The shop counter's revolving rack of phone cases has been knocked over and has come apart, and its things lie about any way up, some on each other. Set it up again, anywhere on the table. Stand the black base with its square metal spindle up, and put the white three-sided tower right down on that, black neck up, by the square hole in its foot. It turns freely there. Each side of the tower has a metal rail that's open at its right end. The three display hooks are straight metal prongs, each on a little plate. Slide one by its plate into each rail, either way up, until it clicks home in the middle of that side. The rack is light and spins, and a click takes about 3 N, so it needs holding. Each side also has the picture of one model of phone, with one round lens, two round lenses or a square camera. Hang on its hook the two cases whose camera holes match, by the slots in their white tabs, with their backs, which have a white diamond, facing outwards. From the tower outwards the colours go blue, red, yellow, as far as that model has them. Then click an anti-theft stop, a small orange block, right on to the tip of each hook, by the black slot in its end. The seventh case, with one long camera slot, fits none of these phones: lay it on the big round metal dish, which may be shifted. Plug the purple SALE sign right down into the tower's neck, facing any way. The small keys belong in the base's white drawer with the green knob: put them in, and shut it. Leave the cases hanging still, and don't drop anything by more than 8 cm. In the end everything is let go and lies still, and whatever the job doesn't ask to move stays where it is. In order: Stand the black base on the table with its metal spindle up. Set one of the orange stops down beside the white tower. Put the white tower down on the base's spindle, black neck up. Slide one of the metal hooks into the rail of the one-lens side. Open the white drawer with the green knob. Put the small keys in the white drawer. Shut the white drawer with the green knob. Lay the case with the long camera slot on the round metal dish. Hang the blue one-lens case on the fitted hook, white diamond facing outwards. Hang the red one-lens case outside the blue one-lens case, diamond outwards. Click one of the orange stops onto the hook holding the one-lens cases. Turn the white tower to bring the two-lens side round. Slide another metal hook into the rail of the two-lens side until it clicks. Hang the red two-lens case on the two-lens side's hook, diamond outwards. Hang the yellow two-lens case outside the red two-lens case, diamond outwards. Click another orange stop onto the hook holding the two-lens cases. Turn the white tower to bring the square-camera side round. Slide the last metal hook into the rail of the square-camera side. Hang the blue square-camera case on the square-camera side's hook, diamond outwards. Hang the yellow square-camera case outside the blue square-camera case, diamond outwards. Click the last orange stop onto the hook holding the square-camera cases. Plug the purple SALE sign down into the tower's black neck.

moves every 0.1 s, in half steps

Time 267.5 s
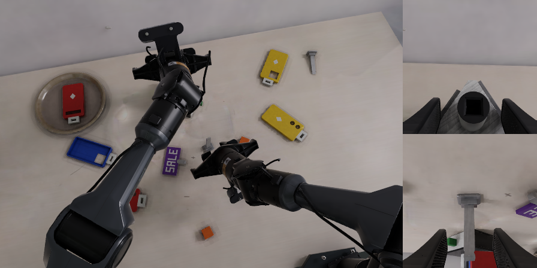C567 R508678309472579555411500455040 L483644357484559579598500520055

hold
hold
L502498500500500500460
L502498500500500500460
L502498500500500500460
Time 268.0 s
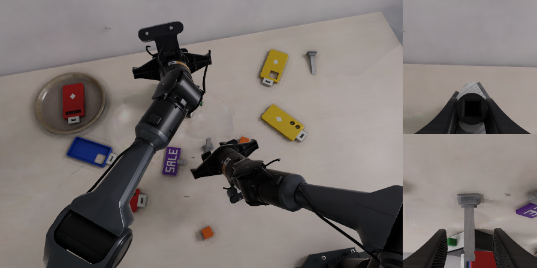C567 R508678309472579555411500455040 L483643357484559579598499520024

L500502500500500500477
L500500500500500500478
L500500500500500500477
L500500500500506500490
L502500500500512500490
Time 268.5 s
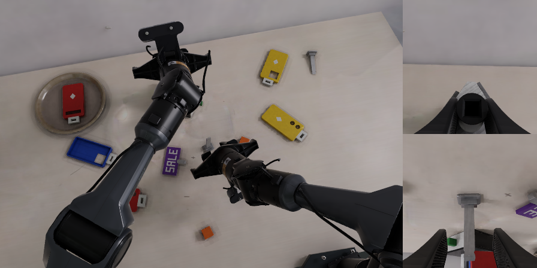C567 R508678309472579555411500455040 L483643357485559580598499518024

L502500500500522500490
L502500500500528500490
L504500501502536500490
L504500499502542500490
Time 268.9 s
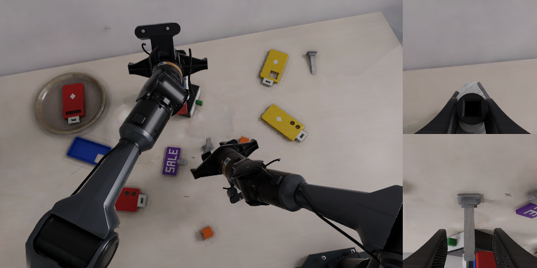C567 R508678309472579555411500455040 L483643357499559581600499502024

L504498499502542500490
L504498501502540500490
L504498501502536500490
L502498500502534500490
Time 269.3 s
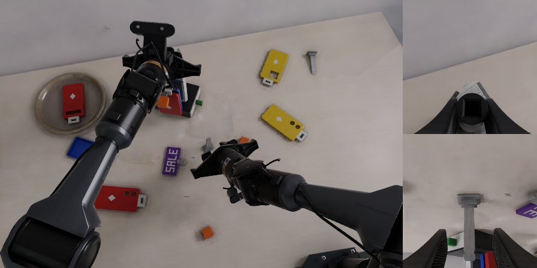C567 R508678309472579555411500455040 L484643357517559579598499480024

L502500498502532500490
L502502498502532500490
L502502498502532500490
L502502498502532500490
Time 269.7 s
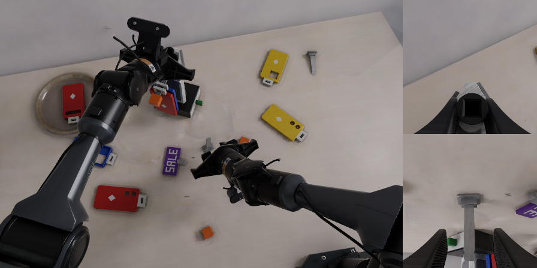C567 R508678309472579555411500455040 L484643357531559575592499462024

L504502499500536500490
L505502497500542502490
L505502497500546500490
L505502495500548500490
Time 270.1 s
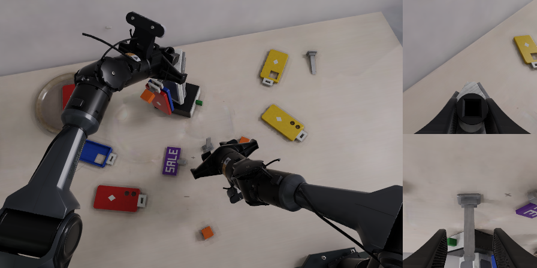C567 R508678309472579555411500455040 L485643357548559565581499441024

L505500495500548500490
L505500495500548500490
L505500495500532500490
L503502495500518500490
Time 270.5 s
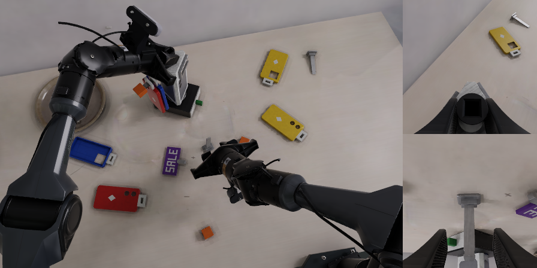C567 R508678309472579555411500455040 L486643357561559553566499425024

L503502496500506498490
hold
hold
hold
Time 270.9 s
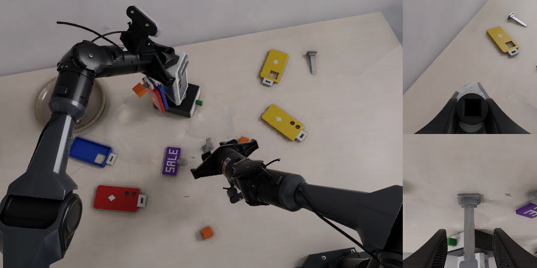C567 R508678309472579555411500455040 L486643357562559552564500423024

hold
hold
hold
hold
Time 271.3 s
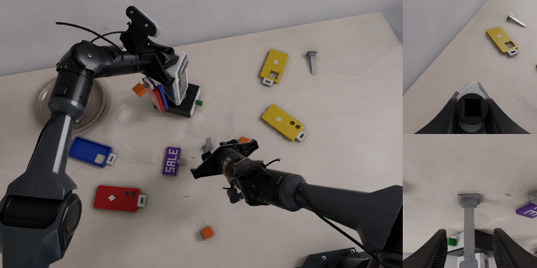C567 R508678309472579555411500455040 L485643356563558552564500423024

hold
R496512507500498500493
R492524517502498500493
R489530522
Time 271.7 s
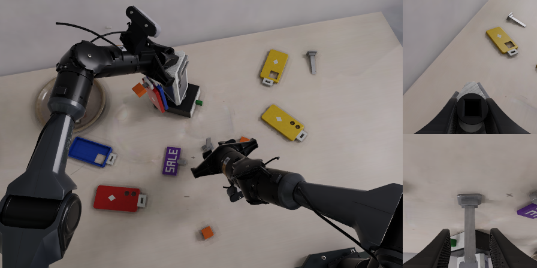C567 R508679310471578555411500454034 L485643356563558552564500423024

R487534522
R489524516
R489520516
R489520516
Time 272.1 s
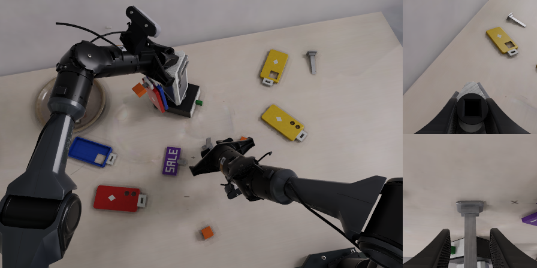C567 R507683312471578555411500454034 L485643356563558552564500423024

R489520516
R491520514
R491518512
R491518514
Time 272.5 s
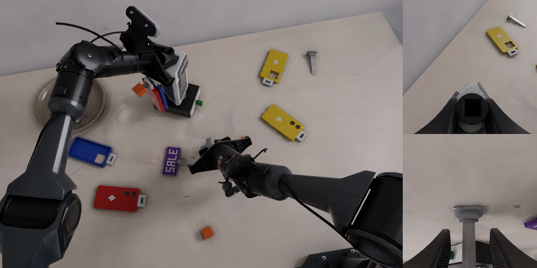C567 R506685314471578555411500453034 L485643356563558552564500423024

R491518512
R492514511
R494510507
R495508505
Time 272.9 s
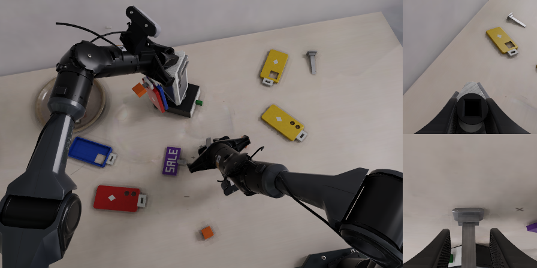C567 R505686315471578555412500453034 L485643356563558552564500423024

R495506503
R495506503
R495506503
R498504502
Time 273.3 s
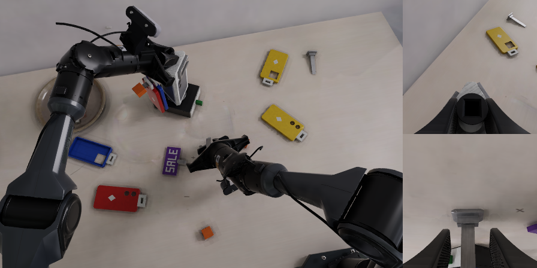C567 R505687315471578555412500453034 L485643356563558552564500423024

hold
hold
hold
R500502500500498500466
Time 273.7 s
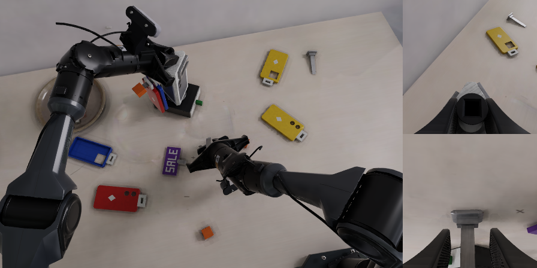C567 R505687315471578555412500453026 L485643356563558552564500423024

R500500500500498500466
R500500500500500500482
R502502500500500500489
R502500500500500500489
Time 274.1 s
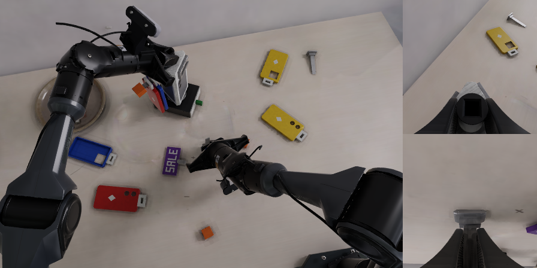C567 R504687315470578555412500453011 L485643356563558552564500423024

R502500500500500500489
R500492498
R500484498
R498476498
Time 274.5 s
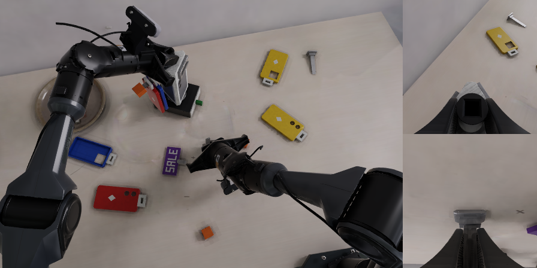C567 R505687315471579554412500452011 L485643356563558552564500423024

R498468498
R496458499
R496452501
R496448501
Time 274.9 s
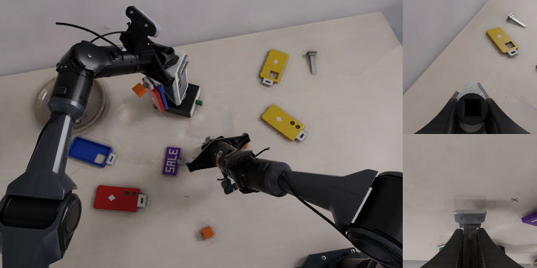C567 R504683314470579554412499452011 L485643356563558552564500423024

R498448502502502502490
R505450505496514507490
R510452510494524511490
R519458518489534516490
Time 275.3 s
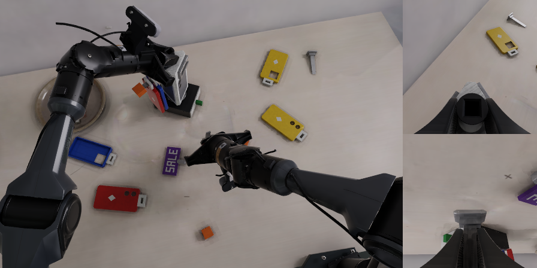C567 R505677315471579554409494459011 L485643356563558552564500423024

R526464524486540518490
R527472526484544519490
R527476526482544519490
R528480524480544518490
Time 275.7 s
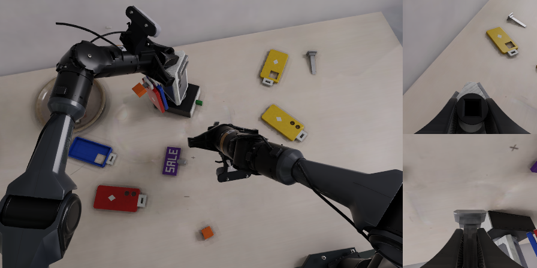C567 R509673320476581553403482483011 L485643356563558552564500423024

R526484522480542518490
R525488519477542520490
R523490519477542520490
R520492521477542520490
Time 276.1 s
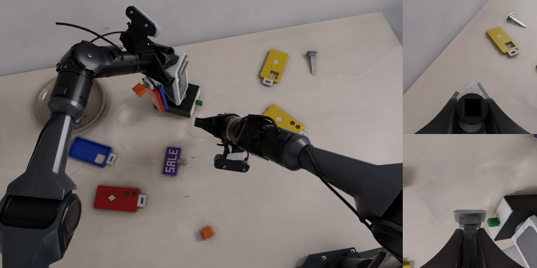C567 R513671325479585549405471509011 L485643356563558552564500423024

R519496518477542520490
R517500516475542521490
R515500515475542521490
R511500515475540523490
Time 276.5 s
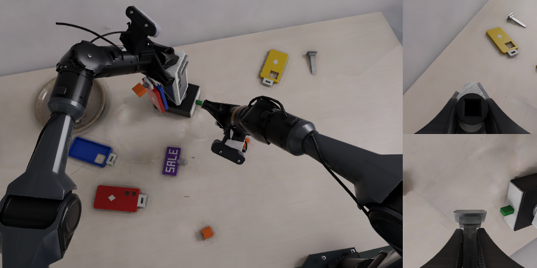C567 R516671328480588544412464531011 L485643356563558552564500423024

R509498514475540523490
R507496516474540525490
R505494515474540525490
R503492517474540527490
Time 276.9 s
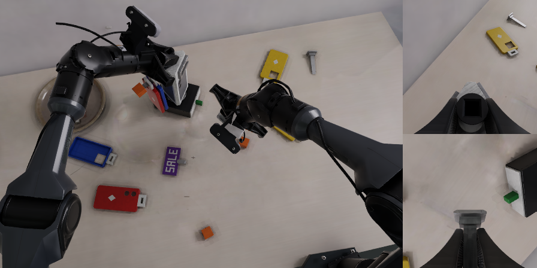C567 R518671333477590536428459557011 L485643356563558552564500423024

R501492516474538527490
R500490518474538529490
R498488520474536529490
R496486522473536531490
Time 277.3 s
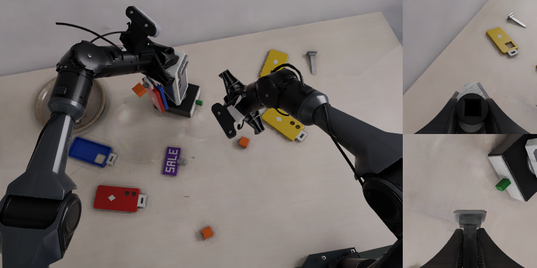C567 R519670337470591530449458575011 L485643356563558552564500423024

R493484523475536532490
R491480525475536534490
R490478527475534534490
R488474528475532534490
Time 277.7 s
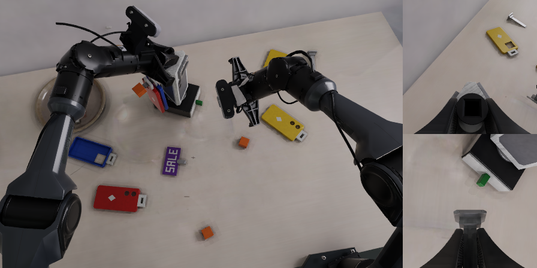C567 R519668342462589526470461587011 L485643356563558552564500423024

R488472530474532536490
R487468532476532536490
R487466534476532538490
R486462536476530538490
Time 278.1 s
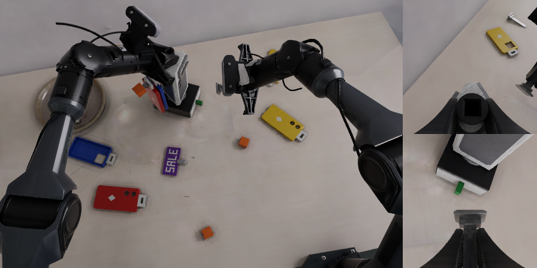C567 R518664349449583524496470595011 L485643356563558552564499423024

R486460538476528538490
R486456540477528540490
R483454541477528540490
R478450545477526542490
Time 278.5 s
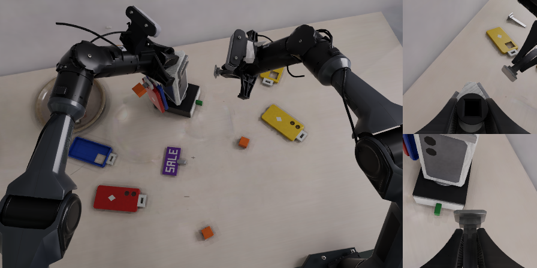C567 R517659357438574525518482597011 L485643356563558552564499423024

R474448546477524542490
R460454535481518535490
R450464522486512528490
R449472512490508520490
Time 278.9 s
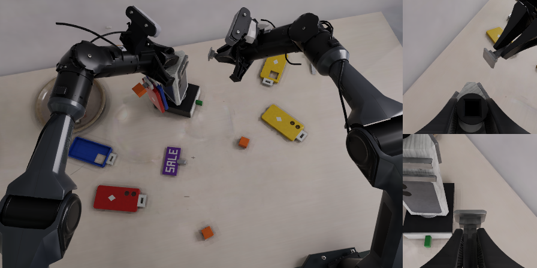C567 R513654365429565528532495595011 L485643356563558552564499423024

R456478503493504515490
R458482497494500509490
R460484494497498505490
R465486493
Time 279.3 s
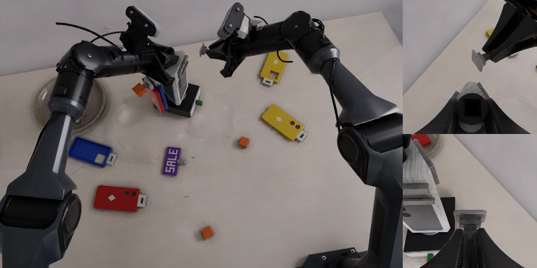C567 R509653366427563528535499594011 L485643356563558552564499423024

R467490491
R469492492
R471492492
R471492490
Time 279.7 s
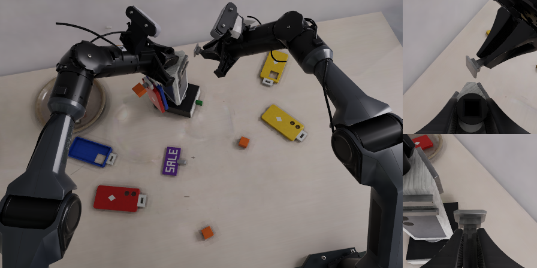C567 R505653366427563527534499594011 L485643356563558552564499423024

R477492491
R482492490
R488492491
R489492492
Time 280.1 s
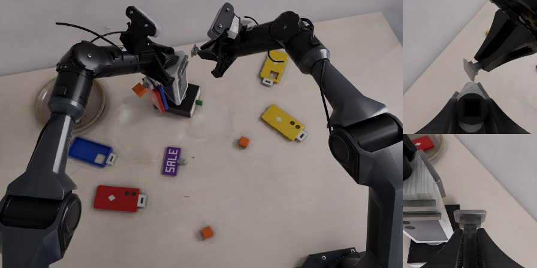C567 R504653365427563527534500594011 L485643356563558552564499423024

R489492492
R489492492
R491492492
R493492494
R496494497
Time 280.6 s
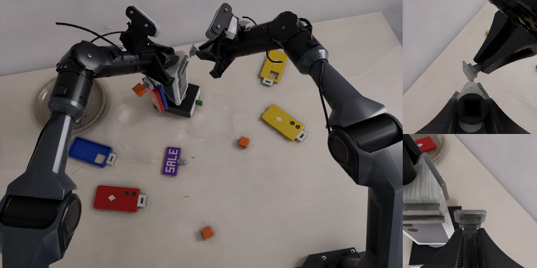C567 R503652365427563526533499594011 L485643356563558552564499423024

R498494500
hold
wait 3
R497500495
R492500490
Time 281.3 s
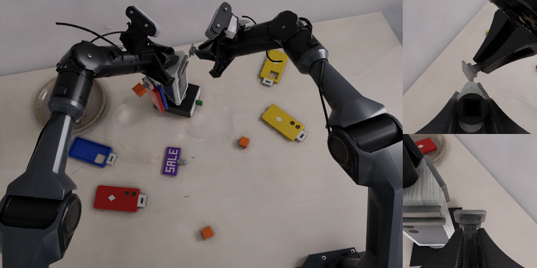C567 R502652365426562526533500594011 L485643356563558552564499423024

R489502485498500498490
R490498488
R497494495
R502494500
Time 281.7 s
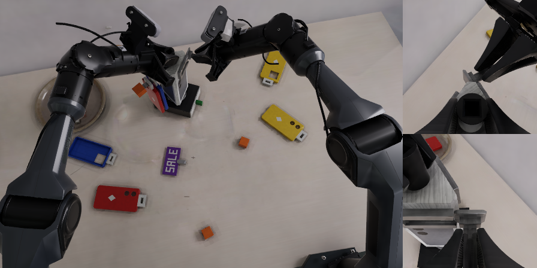C567 R500652362426563524532501595011 L485643356563558552564499423024

R504496501
R504496501
R504496501
R504496503
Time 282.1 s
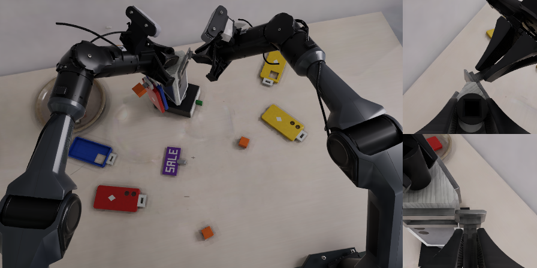C567 R500652362427563524532501595011 L485643356563558552564499423024

R503498505
R503500505
hold
hold
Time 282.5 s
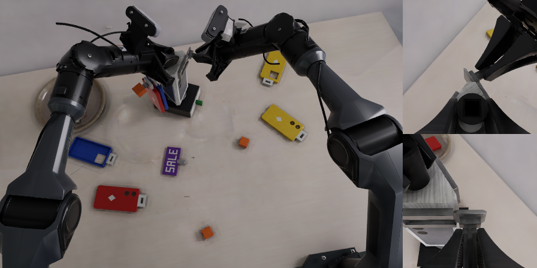C567 R500652362427563525532500595011 L485643356563558552564499423024

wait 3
R498500498
R498498498
hold
R500498500502500498490
hold
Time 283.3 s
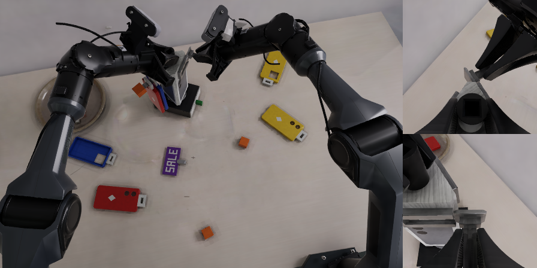C567 R501652362427563525533500594011 L485643356563558552564499423024

hold
hold
R496500497
R497500495
R496500491
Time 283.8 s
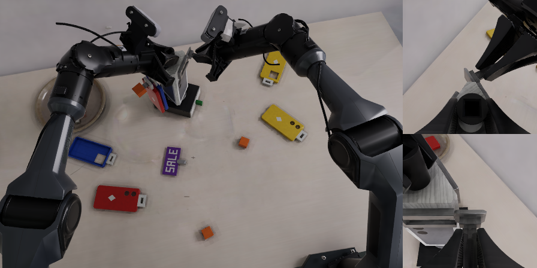C567 R500652362427564526533499594011 L485643356563558552564499423024

R496500489500498502490
R498498491
R497498495
R497498495
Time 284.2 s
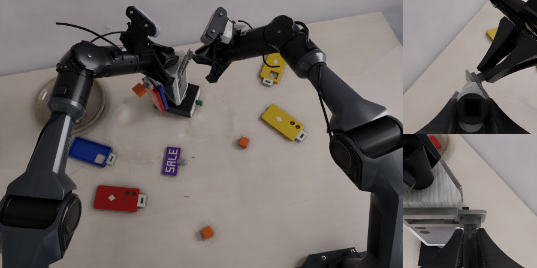C567 R500652361427563526533499594011 L485643356563558552564499423024

R497498495
R497498495
R499498496
R499498496
R499498496
hold
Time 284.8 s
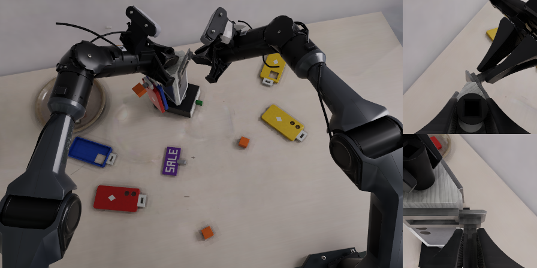C567 R500652361427563526533499595011 L485643356563558552564499423024

hold
R497498493
R496498489500498500490
R493498484
R492498482502496498490
